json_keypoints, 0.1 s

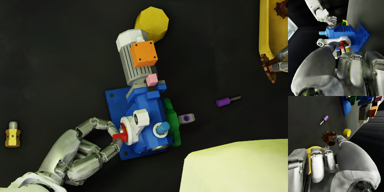R 464 -286 114, -16 64 -76, -53 59 61, 26, tips -46 -81 197, -44 -115 198, -22 -77 100, -1 -79 92, 17 -86 81. L 311 53 88, 24 -97 -3, 71 19 -68, 9, tips -40 89 191, -40 106 192, -20 76 100, 0 78 94, 19 84 83. Camera 140 211 900, 29 -24 -93, -3 -97 24
{"right": {"points": [483.1, -361.9, 204.7, 476.1, -299.3, 100.0, 451.5, -272.0, 128.2], "thumb": [-46.1, -80.8, 197.1], "index": [-43.9, -115.3, 198.2], "middle": [-21.7, -77.2, 99.6], "ring": [-1.3, -79.4, 92.0], "little": [16.6, -85.5, 80.7]}, "left": {"points": [282.8, 169.3, 91.2, 321.6, 55.5, 78.1, 300.9, 49.9, 98.2], "thumb": [-40.2, 89.1, 191.2], "index": [-40.3, 106.3, 192.3], "middle": [-20.5, 76.1, 99.8], "ring": [-0.2, 77.7, 94.0], "little": [18.7, 84.5, 82.9]}}

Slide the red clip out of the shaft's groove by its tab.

{"right": {"points": [505.8, -384.8, 218.3, 506.6, -335.9, 108.2, 493.6, -322.7, 115.8], "thumb": [-46.1, -80.7, 197.1], "index": [-43.7, -114.9, 198.1]}, "left": {"points": [271.5, 167.6, 100.5, 307.5, 53.2, 90.5, 293.4, 49.3, 104.1]}}
